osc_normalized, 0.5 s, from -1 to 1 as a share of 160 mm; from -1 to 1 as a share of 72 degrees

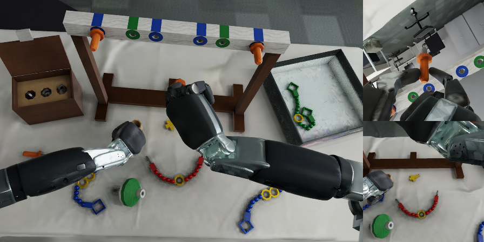R 435 -38 282, 94 4 -34, 15 85 50, 12, tips 9 21 126, 9 67 142, -2 35 87, -18 32 83, -36 29 82. L 403 100 10, 22 23 -95, 75 -66 2, 7, tips -8 18 126, -4 58 142, 4 34 85, 21 31 80, 37 31 78. Camera 154 1 757, 40 -7 -91, -1 -100 7

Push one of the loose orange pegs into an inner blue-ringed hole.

[-0.040, 0.245, 0.275, -0.318, -0.381, -0.049, 1.00, 0.000, 0.000, 0.000, 0.000, 0.000, 0.000, 0.000, 0.000, 0.000, 0.000, 0.000, 0.000, 0.000, 0.000, 0.000, 0.000, 0.002, -0.001, 0.000, 0.000, 0.001, 1.00, 0.000, 0.000, 0.000, 0.000, 0.000, 0.000, 0.000, 0.000, 0.000, 0.000, 0.000, 0.000, 0.000, 0.000, 0.000]
